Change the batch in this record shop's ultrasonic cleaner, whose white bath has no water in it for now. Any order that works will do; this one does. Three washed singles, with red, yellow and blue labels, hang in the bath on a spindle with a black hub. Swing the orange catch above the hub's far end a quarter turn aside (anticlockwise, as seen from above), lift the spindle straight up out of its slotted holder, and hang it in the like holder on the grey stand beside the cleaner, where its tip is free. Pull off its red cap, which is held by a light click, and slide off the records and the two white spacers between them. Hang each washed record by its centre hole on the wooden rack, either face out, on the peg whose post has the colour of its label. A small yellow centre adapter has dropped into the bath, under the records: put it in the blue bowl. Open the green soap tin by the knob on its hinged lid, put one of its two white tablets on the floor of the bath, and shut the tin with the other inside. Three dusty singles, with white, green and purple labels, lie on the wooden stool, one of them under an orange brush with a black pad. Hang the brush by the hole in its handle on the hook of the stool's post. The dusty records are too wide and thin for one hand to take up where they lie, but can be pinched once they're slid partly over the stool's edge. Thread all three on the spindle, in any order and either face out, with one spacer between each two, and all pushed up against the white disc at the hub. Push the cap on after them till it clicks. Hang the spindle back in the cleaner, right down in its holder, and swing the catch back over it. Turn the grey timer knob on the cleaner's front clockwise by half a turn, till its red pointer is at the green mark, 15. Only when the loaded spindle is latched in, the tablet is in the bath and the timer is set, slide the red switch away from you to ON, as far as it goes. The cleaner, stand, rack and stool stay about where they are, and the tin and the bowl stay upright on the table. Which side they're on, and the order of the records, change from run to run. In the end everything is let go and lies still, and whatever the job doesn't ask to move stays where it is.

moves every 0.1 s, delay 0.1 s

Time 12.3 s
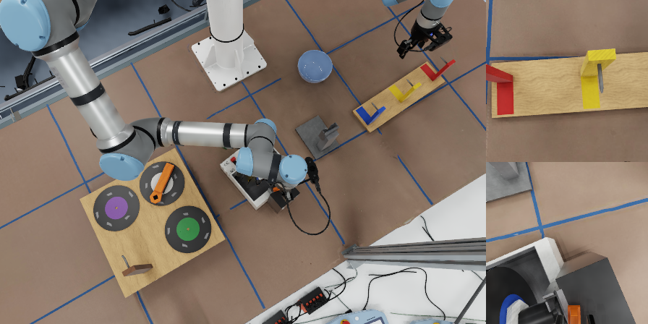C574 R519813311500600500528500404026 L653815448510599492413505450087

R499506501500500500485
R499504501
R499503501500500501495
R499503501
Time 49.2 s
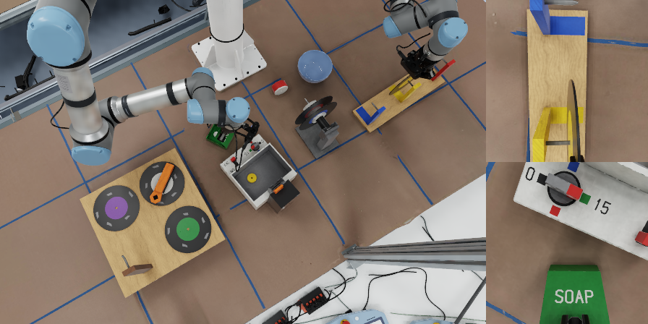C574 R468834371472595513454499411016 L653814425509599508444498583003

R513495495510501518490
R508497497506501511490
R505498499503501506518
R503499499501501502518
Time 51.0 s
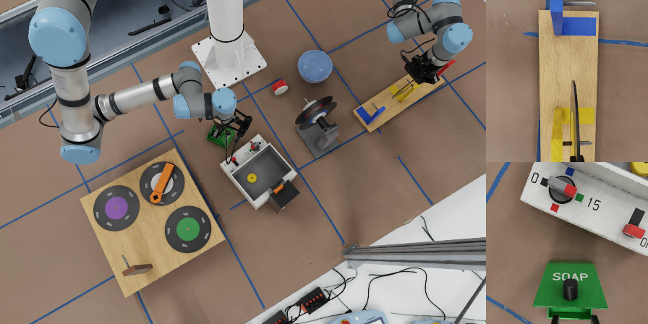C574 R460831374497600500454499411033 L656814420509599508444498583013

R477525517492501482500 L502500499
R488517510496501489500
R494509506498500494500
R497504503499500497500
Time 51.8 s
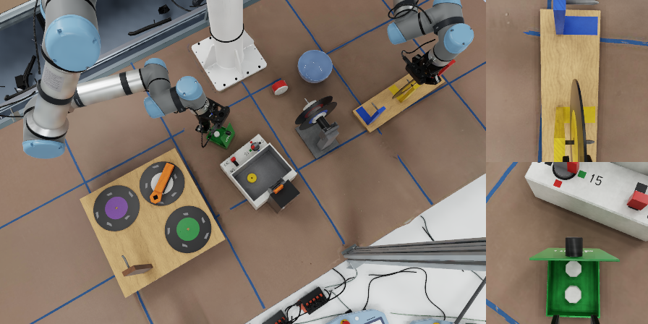C574 R454838378513599494454500411033 L657814420509599508444498583017

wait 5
R505516497500502500500 L493480499
R511532494500503500500 L487460497
R515548492500504500500 L464452498497490500500
R516559492500504500500 L444451499492480501500
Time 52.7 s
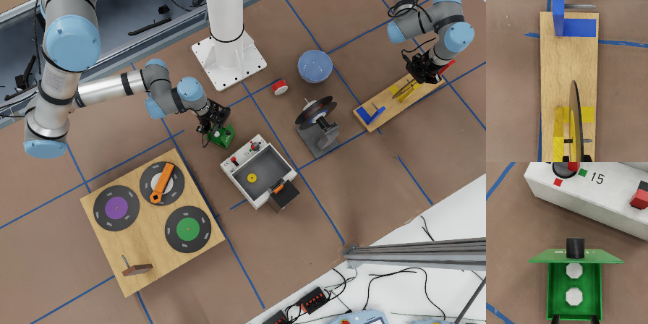C574 R456842378512599494452500412033 L655809419509599508444498583017

R512554494500503500500 L417475504488468502500
R506546497 L397499508484459503500
R502532499 L388513510483456504500
R500520500 L385518510482455504500
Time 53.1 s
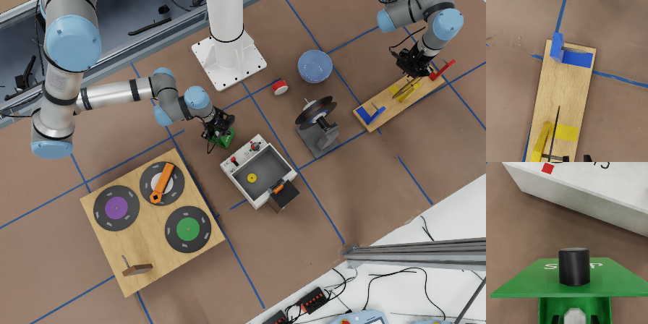C574 R458854377512599493450500413033 L635804420507600500424505564017

R499511500500500500466 L385518505482456504500
R499506500500500500466 L386516501482456504500
R499502500500500500466 L388515494482456504510
R499499500 L389515488482456504510
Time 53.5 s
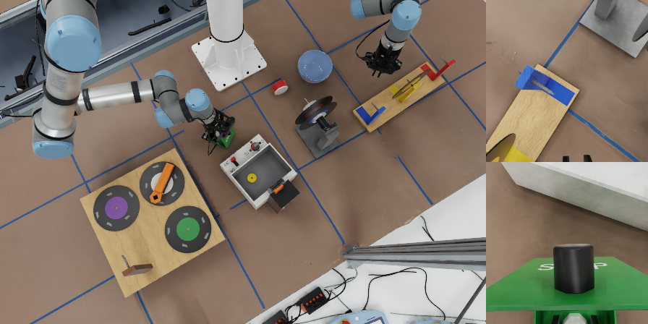C574 R458857377512599493450500413023 L607809421507599487406511531017

R499498500500500500476 L391515481483457504519
R499497500500500500476 L391515476482457504519
R499497500500500500476 L393514470482457504523
R500497500 L395514467483457504522
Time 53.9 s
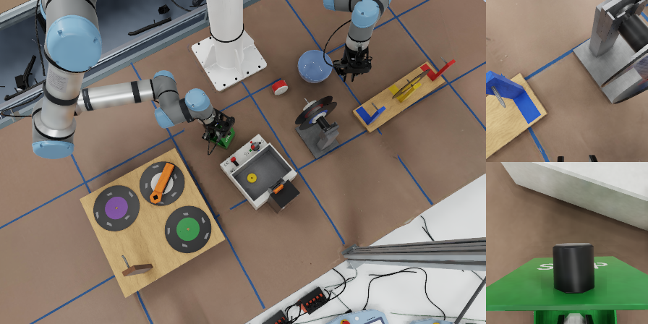C574 R458857377512599493450500413023 L582813416511597476401510494035

R500498500 L399513466483459504527
L404513466484461503526
L422511472487468503524
L438509478490475502522
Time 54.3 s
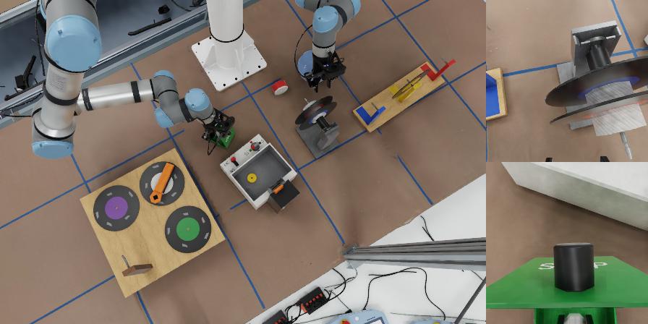C574 R458856377512599493450500413023 L558816407518593468408504460061

L459506485493484501515
L475504491496491501513
L487503496498495500505
L494502498
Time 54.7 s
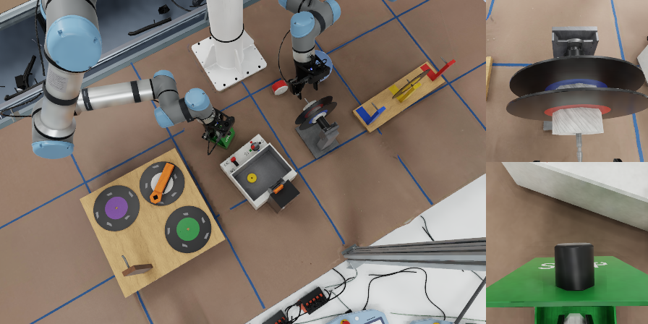C574 R458856377512599493450500413023 L548817404521591465414500448075

L497501499
hold
hold
hold
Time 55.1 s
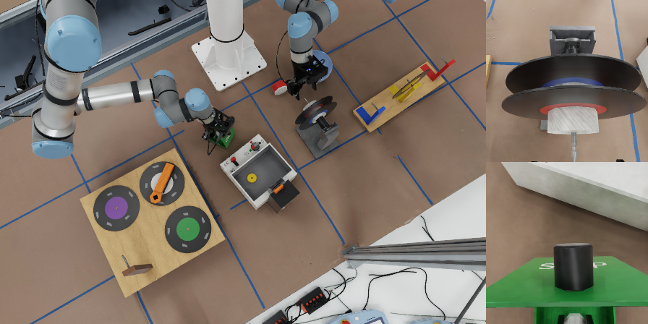C574 R458856377512599493450500413023 L548817403522591465415500447076

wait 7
R500475500 L509510487
R500451500 L517519473
R501422499 L521526467
R502402498 L521528465
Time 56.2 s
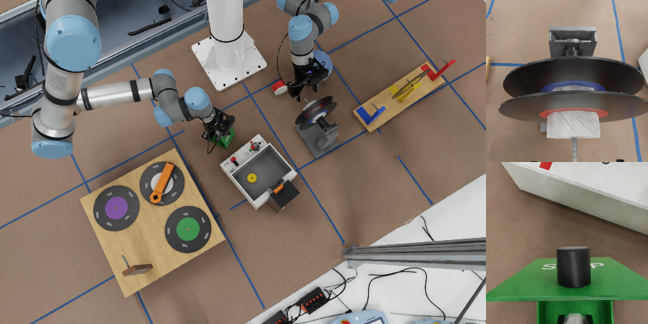C574 R458849377512599493450500413023 L550820400522591466415501448076

R513400490500502500490 L515522474
R525404483500503500490 L510516483
R552434464500509500490 L505509491
R575462448500515500490 L502505495
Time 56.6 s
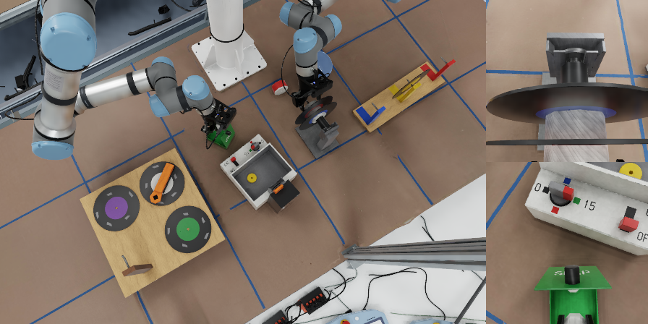C574 R463827374512599493449500414023 L553825394522591466415501448076

R588481440500518500490 L501502497500500500460
R595492435500519500490 L500501498500500500460
R594497434500519500490 L500500499500500500460
R591500433500518500490 L499499499
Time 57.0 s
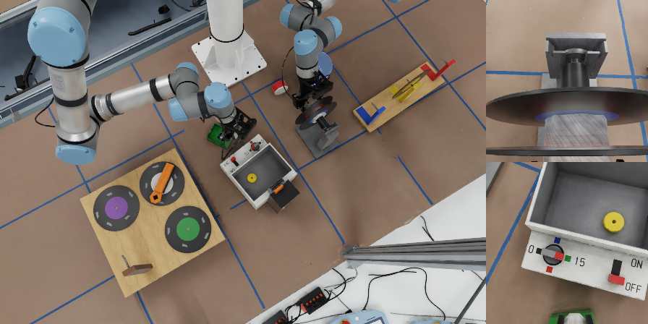C574 R483823359511599491437500423023 L554826394522591466415501448065

R582509433500517500490 L500498500500500500460
R574518433500516500490 L500499500500500500460
R556522443500513500490 L500499500500500500460
R541524453500511500490
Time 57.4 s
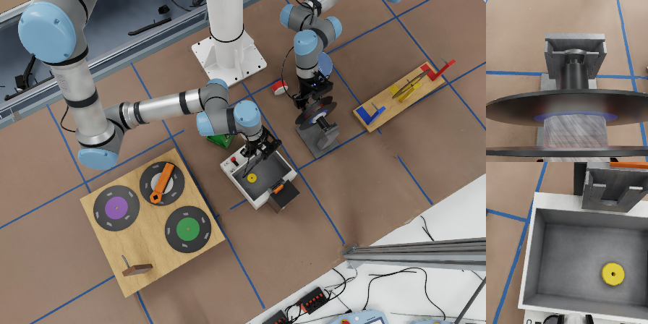C574 R503826344509599490427500432023 L554826394522591466415501448065

R525518468500507500490
R514512481500504500490
R508506490
R504502495
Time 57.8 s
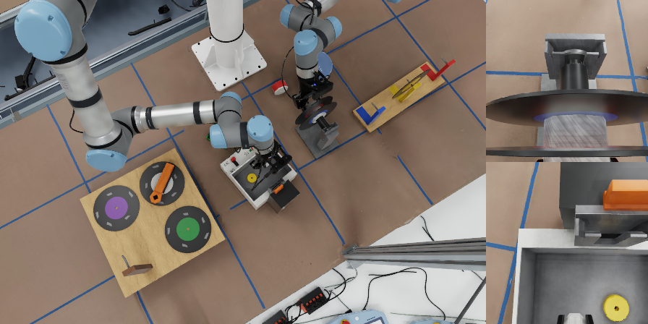C574 R508830336509599489423500436023 L554826394522591466415501448065

R502500498
R502500499
hold
hold
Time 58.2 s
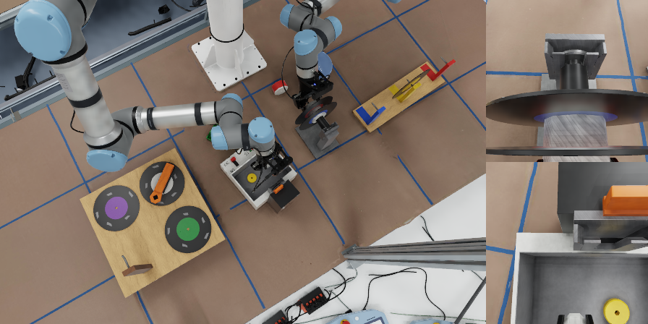C574 R509830336509599489423500437023 L554825394522591466415501448065

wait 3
R499520500 L495499509
R499539500 L490498517
R499556500 L484499526
R498568501 L480501532
R498560501 L479501534
R498549501 L479501534
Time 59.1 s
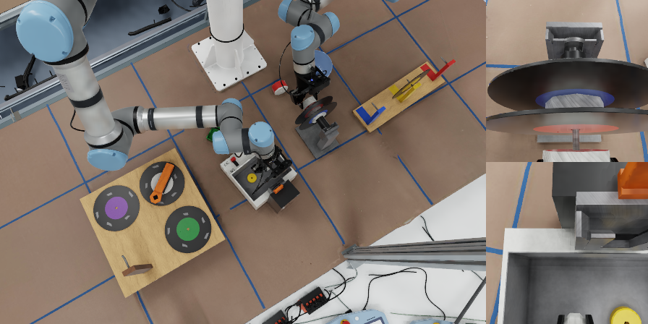C574 R510843335509599489423500437023 L550825400522591466415501448065

R498533501 L480502534
R498521501 L480504534
R498512501500501500514 L482510537506503490490
R498507501500501500513 L483516540513506479490
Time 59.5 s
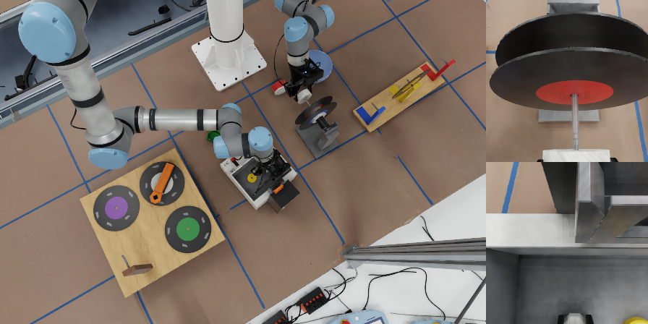C574 R509850335509599489423500437023 L545826408522591466415501448065

R498504501500501500513 L486531539517508472490
R498503501500500500513 L488543538520510467490
R499502501500500500512 L492566528516508474490
R499502501 L495583519511506482490
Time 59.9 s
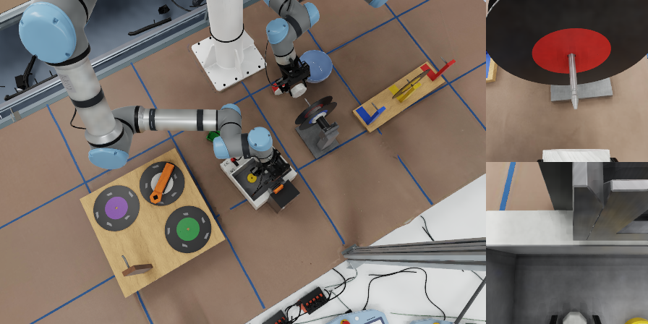C574 R509851336509599489422500437036 L542834417541588477415528455065

L497575509507504490490
L499562503503502495490
L500541500502501497490
L500524499
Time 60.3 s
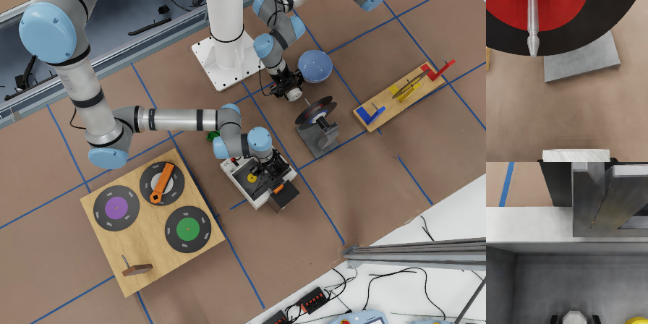C574 R509852336509599489422500437036 L541851419548585480417537459065

L500513499
L499507500
L499503500500500500514
L499502500500501500511
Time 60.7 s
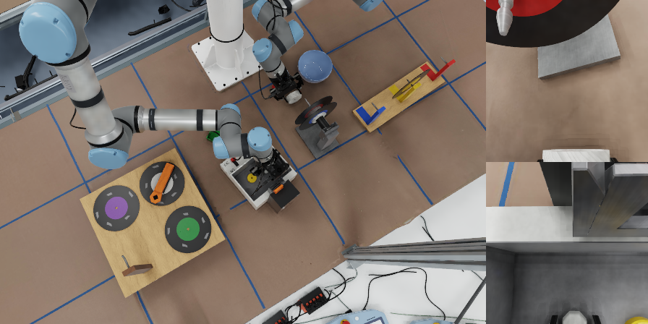C574 R509852336509599489422500437036 L542854419549585480417538460065

L499500500500501500511
L500500500500500500511
L500499501500500500509
hold
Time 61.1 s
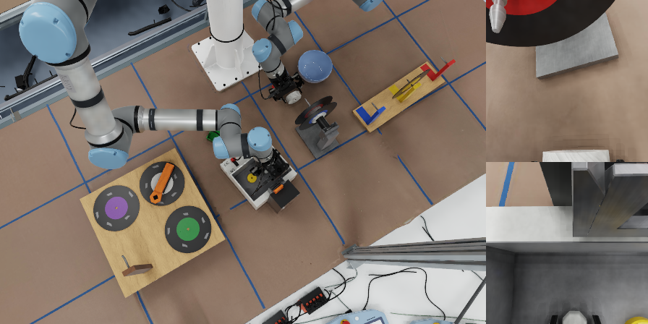C574 R509852336509599489422500437036 L541854419549585480417538460075

hold
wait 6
R500475500 L501476499
R500451500 L501452498
R495427505 L502428494506514503500
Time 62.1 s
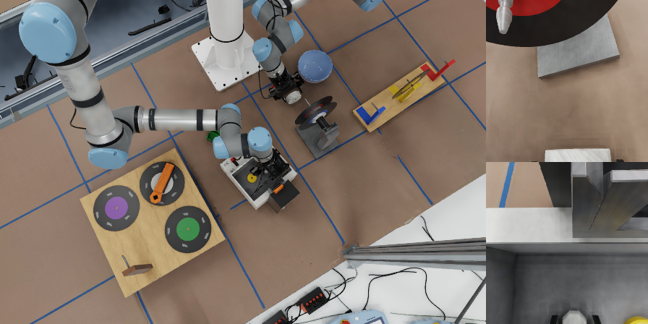C574 R509849336509599489422500437036 L541851419549585480417538460076

R490412510 L503411490511528506500
R470426530504490505500 L505410486516541508500
R451445549507480509500 L507414484519550510500
R433477566510473513500 L509421482520552510500
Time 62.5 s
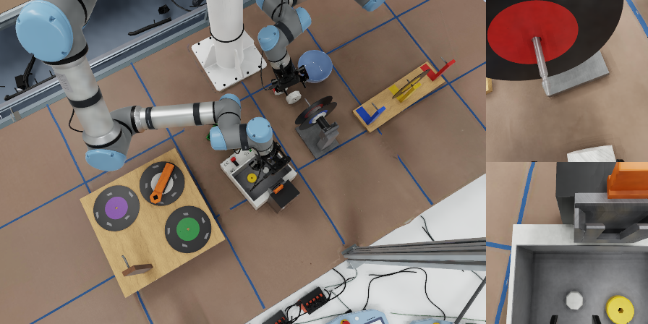C574 R505830340508599491425500434036 L542831416539589479408537484076

R421503577512469515500 L510425480519553510500
R421516579512470514500 L512431474519552510491
R423519575511473513500 L514436469518551510491
R434516560508481509500 L518442461518550510479
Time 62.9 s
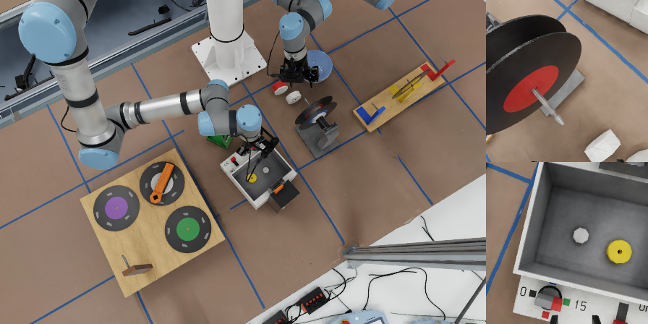C574 R487830357497600501443499418036 L545814411523596481409528531076

R445512547505487506500 L521447456518549510479
R454509534503493503500 L524454451518548510470
R460508525501496502500 L526461448517546510471
R462510521 L524470454514538508467
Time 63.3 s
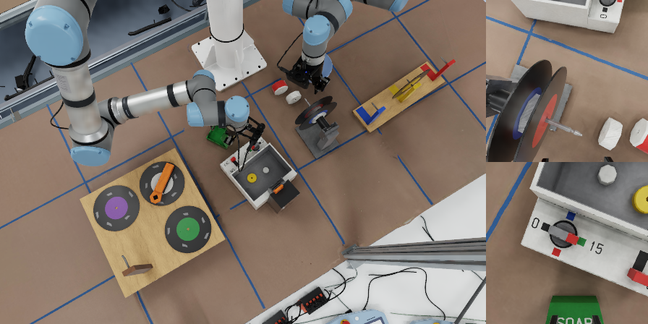C574 R474833368492600505452500412036 L550802401509599490428513568055

R462513520500499499500 L520478460511530507468
R463518519499500498500 L514486472507519505475
R464523519499500497500 L509492482504511503479
R468528518498500496500 L505495490502506501492
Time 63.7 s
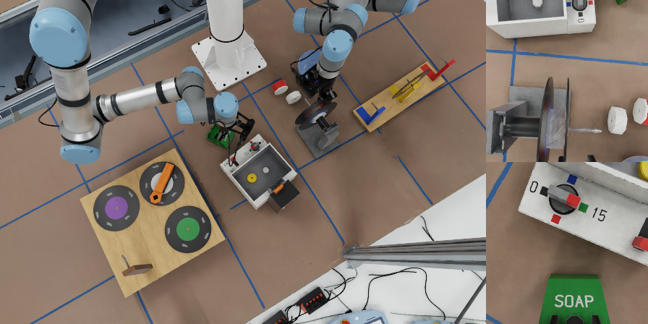C574 R466836372492600504453500412036 L555797392502600498445503584023

R471533516498500495500 L503498495501503501494
R476537514497500495500 L501499497
R480540511497500495500 L501499498
R486538508497500495500
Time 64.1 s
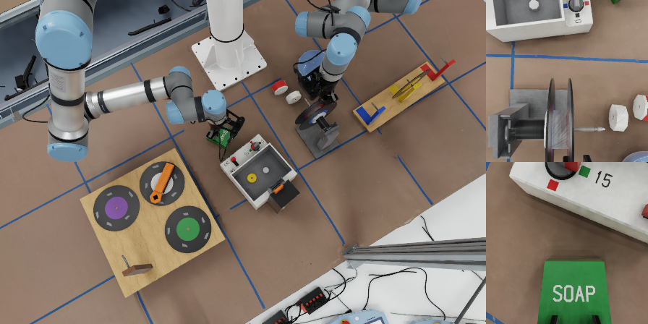C574 R459844376496600502453500412036 L555797391501600499447502585016

R490535505498500496500
R495526503498500497500
R497517502
R499510501
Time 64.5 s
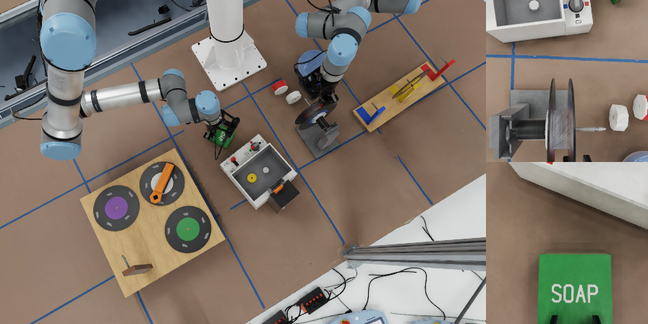C574 R457851377500600500453500412036 L555797391501600499448501585016

R499506501
R499503501
R499502501
R499502501
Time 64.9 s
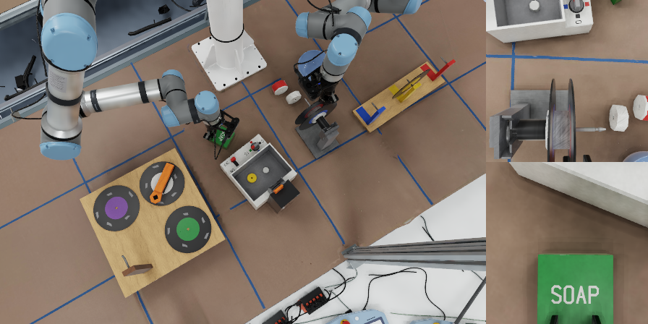C574 R457852377500600500453500412036 L555797391501600499447501585016

hold
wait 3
R496476496 L499516501
R493452492 L499531501
R479433476505515501500 L500538500
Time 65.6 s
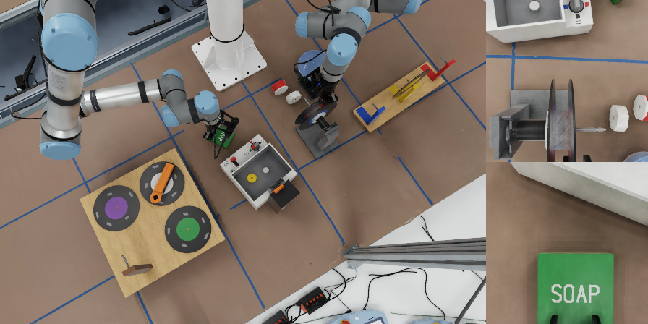C574 R457851377500600500453500412036 L555798391501600498448502585016

R467421461509530503500 L501542500
R454430446512544504500 L501532499
R444441436515553505500 L501523500
R441451432515556505500 L501514500
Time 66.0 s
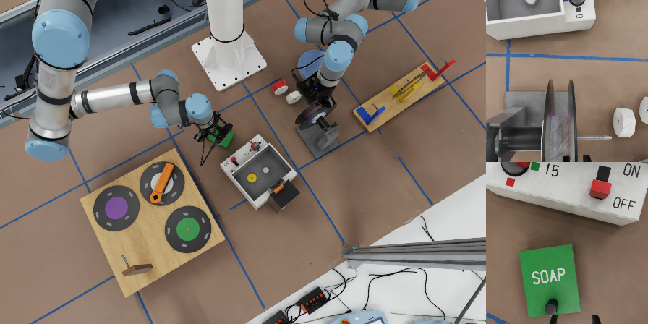C574 R448834367498600507432504427036 L555807391501600498448502585016

R439457430515556505500 L501508500
R440462430515555505500 L501505500500500499483
R439467429515554505500 L501503500500500499483
R439472428515553505507 L501501500500500499483
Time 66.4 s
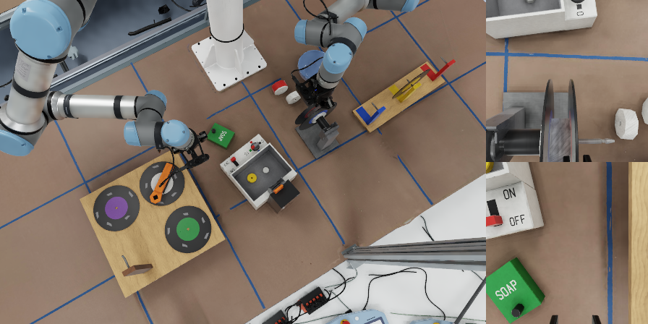C574 R434824350500598520406507466036 L555809391501600498448502585016

R438476427515553505507
R440480429514551504513
R441484430514550504513
R451488442511541503512
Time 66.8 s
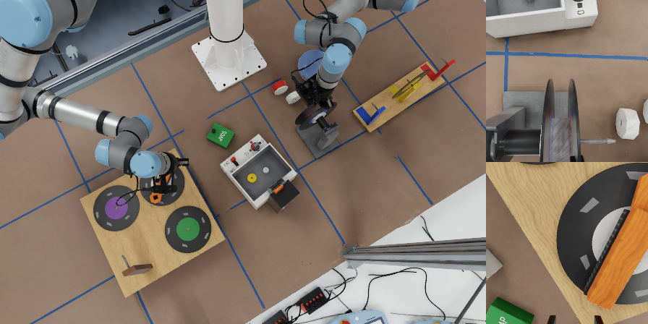C574 R419819332507595530401504510043 L555809391502600498448502585003

R461491453509533502510
R474494469506521501508
R485495481504513501506
R492497490502507500500
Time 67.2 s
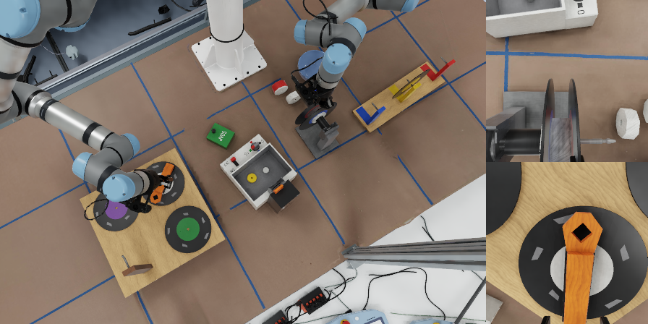C574 R410818322513593534406501534053 L555809391502600498448502585003

R496498495501504500500
R498498498
R500498499
R500498499
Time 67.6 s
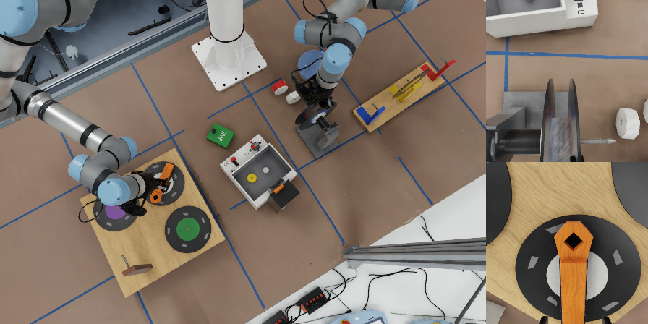C574 R409817321514593535407500538055 L555809391502600498448502585003

hold
hold
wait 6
R501519500 L494499510
R501537499500499500500 L488499520
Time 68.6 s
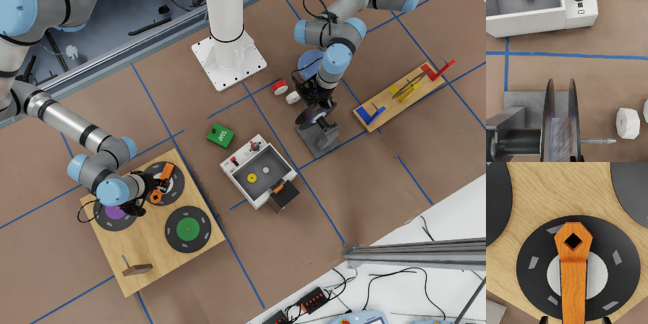C574 R409817321515593535407500538055 L555809391502600498448502585003

R501548499 L483499529
R500553499 L479500534
R499541499 L479500535
R499528500 L479500535
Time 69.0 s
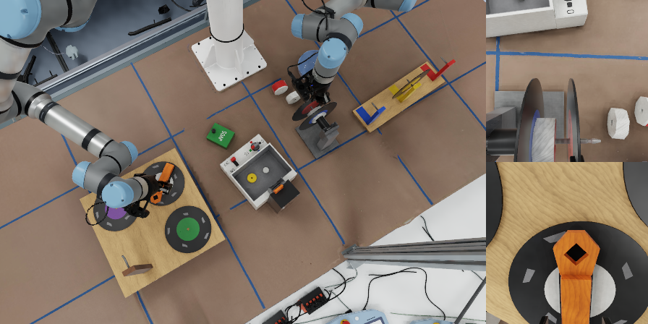C574 R409828320514593535407500537055 L551809397502600498448502585003

R500516500500500500460 L481498535
R500508500500500501460 L482497535
R500503500500500501460 L495489539
R499500499 L507482541501499499496
